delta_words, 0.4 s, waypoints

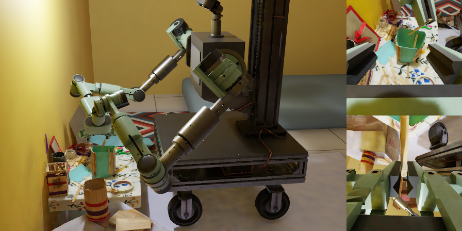R -285 666 1623, 50 52 -70, 77 11 63, 8. L -310 649 1517, -19 65 74, 97 1 24, 68. Base. Head 0 58. Camera 876, 0 34 94, 100 0 0

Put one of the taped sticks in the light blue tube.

R left 21 down 61 away 6 tipnear 1 cw 10 tipright 7 close 5 L right 0 tipaway 0 open 2 B500500500
